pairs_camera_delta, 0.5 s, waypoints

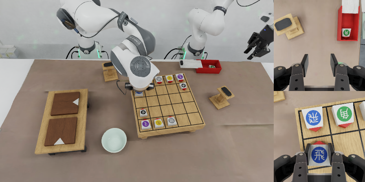R 12 -7 908, -1 20 98, 100 2 0, 36. L 579 -189 915, -23 57 79, 0 -81 58, 44. Camera 873, 2 -59 -81

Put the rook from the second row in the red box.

R: position x=+22 y=-29 z=-22 rotation rx=-0.9 ry=+1.8 rz=+3.1 grip=-35 | L: position x=+0 y=+0 z=+0 grip=+1
